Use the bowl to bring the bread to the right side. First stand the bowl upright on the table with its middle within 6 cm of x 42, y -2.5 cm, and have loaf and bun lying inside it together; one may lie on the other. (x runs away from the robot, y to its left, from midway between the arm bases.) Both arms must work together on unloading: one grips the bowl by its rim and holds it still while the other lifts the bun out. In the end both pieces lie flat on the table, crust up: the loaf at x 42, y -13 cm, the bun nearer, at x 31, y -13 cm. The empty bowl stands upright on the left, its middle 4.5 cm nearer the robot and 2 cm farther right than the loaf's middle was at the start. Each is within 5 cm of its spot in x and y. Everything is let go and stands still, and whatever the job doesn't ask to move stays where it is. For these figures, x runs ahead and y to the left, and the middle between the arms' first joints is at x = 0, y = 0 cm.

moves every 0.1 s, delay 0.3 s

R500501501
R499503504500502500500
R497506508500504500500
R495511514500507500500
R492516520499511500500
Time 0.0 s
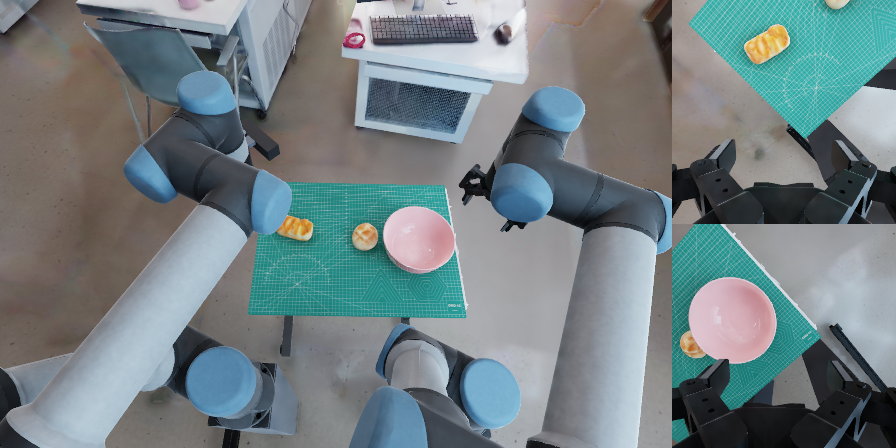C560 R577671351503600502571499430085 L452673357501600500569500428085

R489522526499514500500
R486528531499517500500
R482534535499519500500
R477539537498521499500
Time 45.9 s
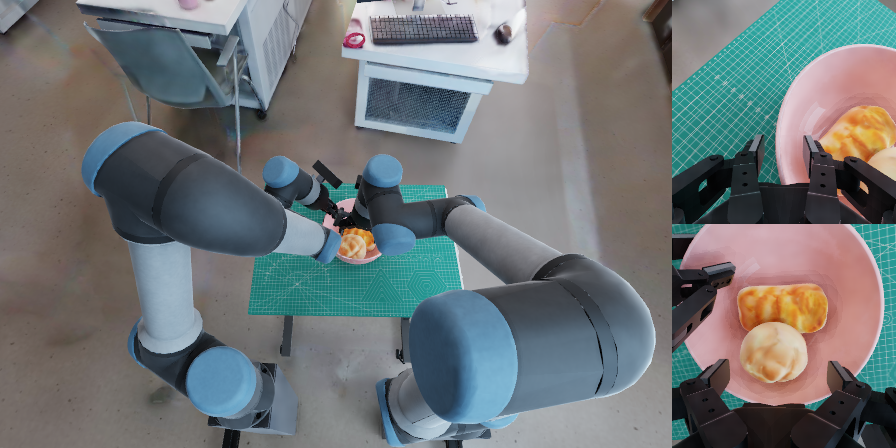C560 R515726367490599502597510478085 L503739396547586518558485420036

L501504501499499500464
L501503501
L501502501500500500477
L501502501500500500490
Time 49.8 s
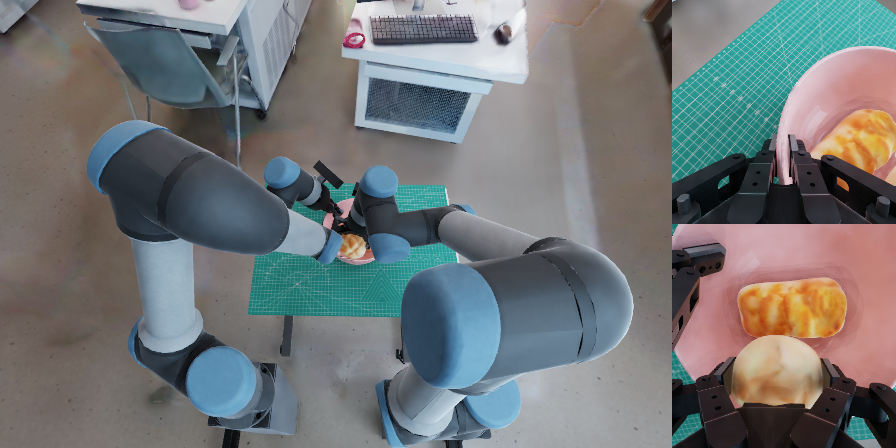C560 R512729367486599503595514472069 L504739396548586519559485420008

R544451472 L499503500
R542459473 L499503500
R541463473 L499503500
R531472479 L499503500
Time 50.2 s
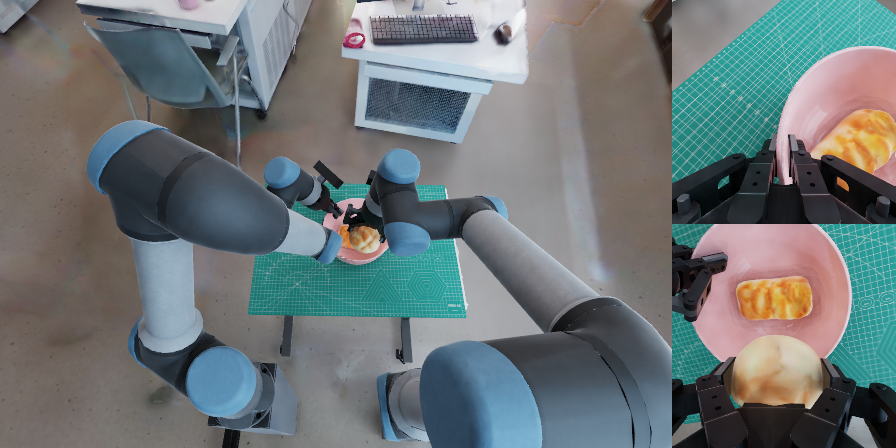C560 R521714362486599503595514472069 L504739396548586519559485420008

R521482486 L499503500
R512489492 L499503500
R506494496 L499503500
R503496498 L499503500
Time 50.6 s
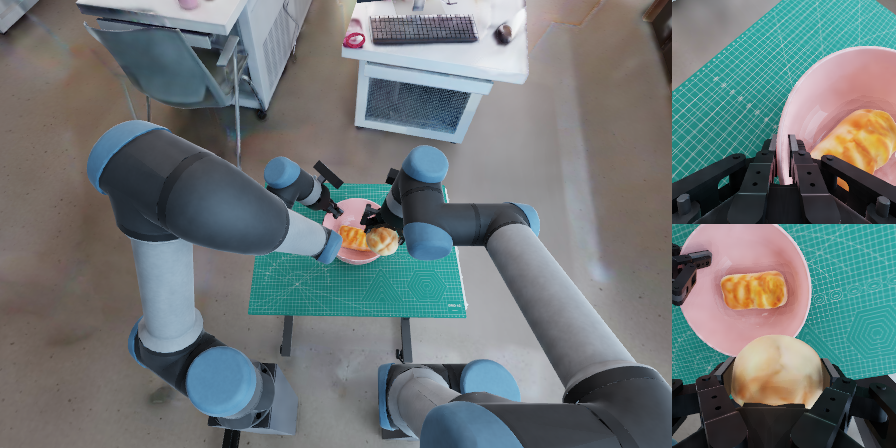C560 R530706356486599504595514472069 L504739396548586519559485420008

R502498499 L499503500
R501498499 L499503500
L499503500
L499503500
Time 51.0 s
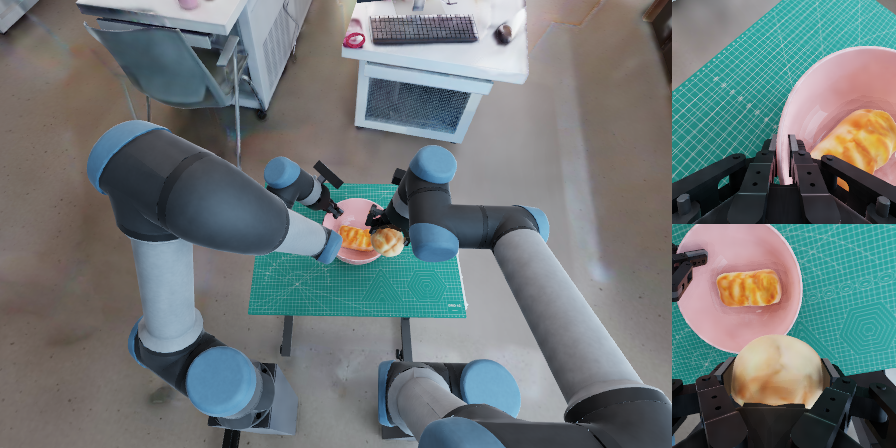C560 R531705355486599504595514472069 L504739396548586519559485420008

L499503500
L499503500
L499503500
R501504501499502500490 L499503500
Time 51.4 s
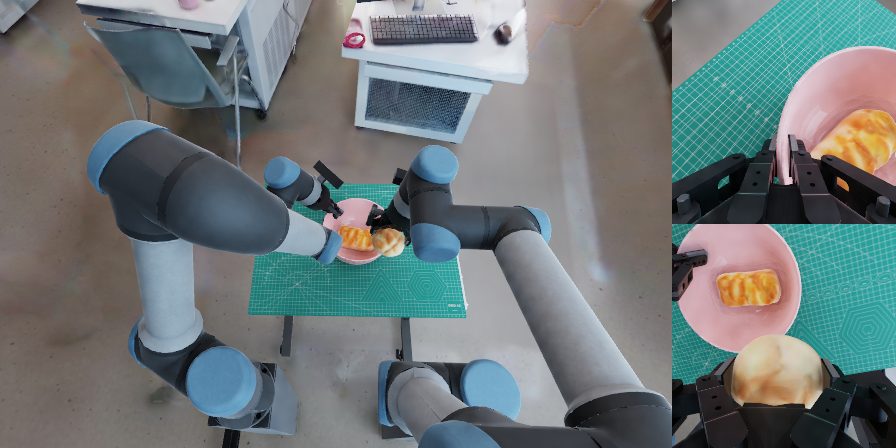C560 R532704355486599504595514472069 L504739396548586519559485420008

R505512501498508500490 L499503500
R511524500496517501490 L499503500
R518537499494528502490 L499503500
R524550496491539503490 L499503500
R528560492490548504490 L499503500
R530567488488554504490 L499503500
R530569483487557504490 L499503500
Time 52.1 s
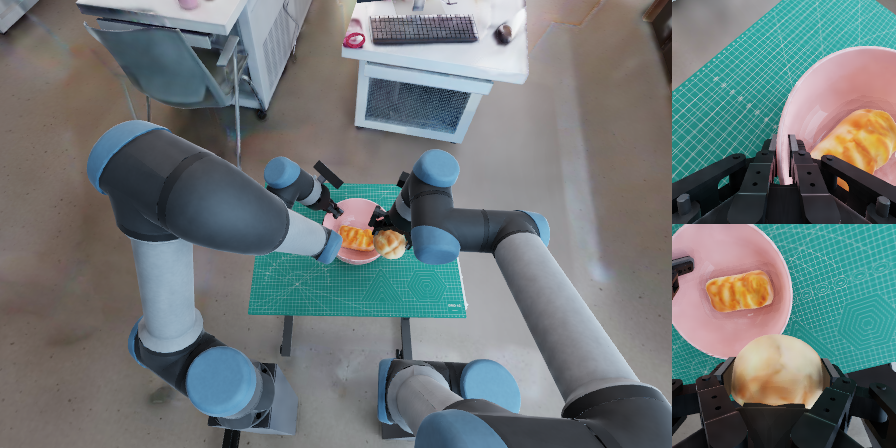C560 R535712355486599502587514452069 L504739396548586519559485420008

R528568479486558504490 L499503500
R525563476487556504490 L499503500
R521555475488552503490 L499503500
R516545477489544503490 L499503500
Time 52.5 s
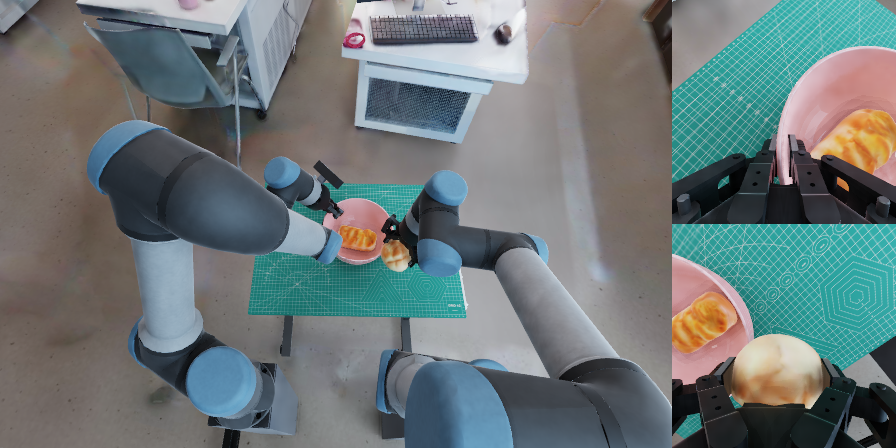C560 R542726352483599500561510421069 L504739396548586519559485420008

R511533482492533502490 L499503500
R507522488494522501490 L499503500
R504513493497512501490 L499503500
R502507496498506500490 L499503500
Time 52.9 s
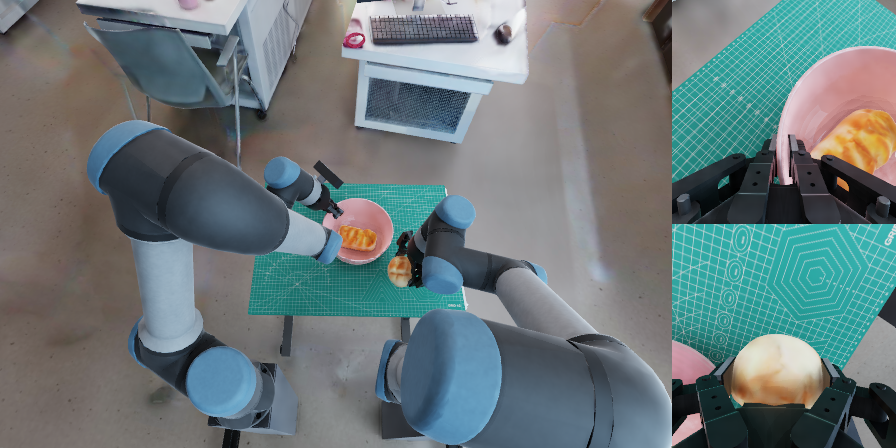C560 R547739346480598498521502402069 L504739396548586519559485420008

R501504498499503500490 L499503500
R501502499 L499503500
L499503500
L499503500
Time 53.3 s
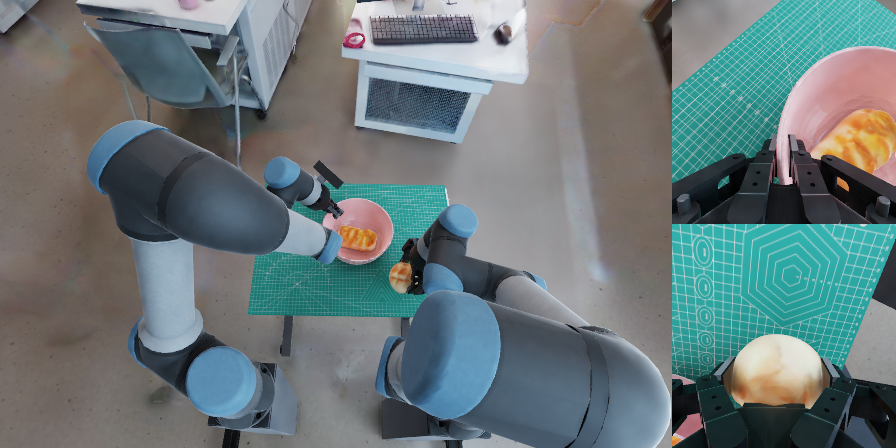C560 R547741345479598497514500401069 L504739396548586519559485420008

L499503500
L499503500
L499503500
L499503500
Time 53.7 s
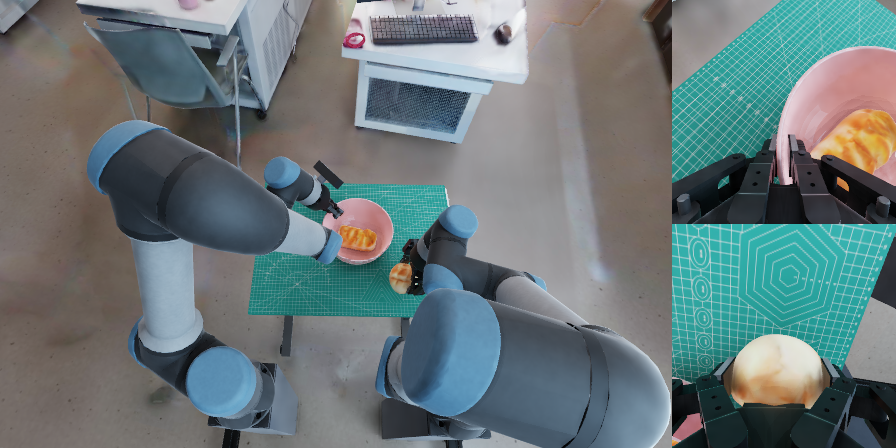C560 R548742344479598497513500401069 L504739396548586519559485420008

R500506500 L499503500
R500511500 L499503500
R500517500 L499503500
R500519500 L499503500
R499518500 L499503500
R499516500 L499503500
R499511500500500500516 L499503500
R499507500500500500516 L499503500
